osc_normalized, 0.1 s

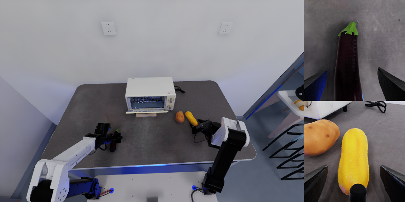R 407 -338 26, 85 39 -36, 41 -91 -2, 75. L 290 245 44, 43 -15 -89, -4 -99 15, 71. Camera -83 3 848, 66 -2 -75, -4 -100 0

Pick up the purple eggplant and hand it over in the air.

[0.000, 0.000, 0.000, 0.000, 0.000, 0.000, -0.62, 0.017, -0.005, -0.034, 0.000, 0.000, 0.000, -0.52]
